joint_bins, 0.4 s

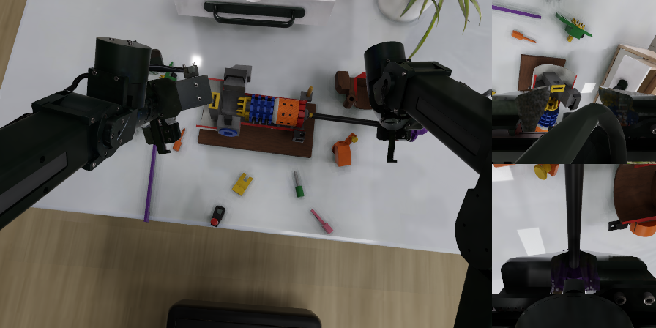R joints 6 143 101 -42 29 102, 477 -277 97, 11 -44 -89, 99 -6 16, 12. L joints -11 111 65 -8 0 66, 461 171 212, 55 -10 -83, 82 25 51, 69. Camera 207 12 773, 24 2 -97, 7 -100 0

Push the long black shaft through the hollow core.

133 130 133 123 129 133 0 128 128 128 128 128 128 211
